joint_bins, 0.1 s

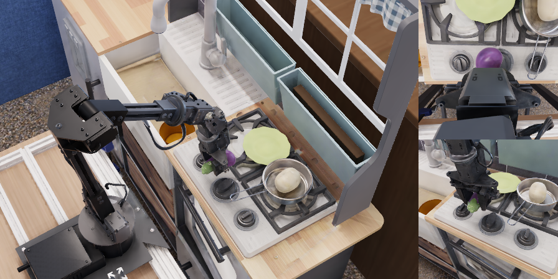R joints 7 -8 43 -5 46 9, 236 15 70, 12 -6 -99, 1 -100 6, 33. Camera -148 -586 1102, 31 51 -80, 85 -53 0

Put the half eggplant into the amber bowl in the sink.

149 144 110 129 147 129 118
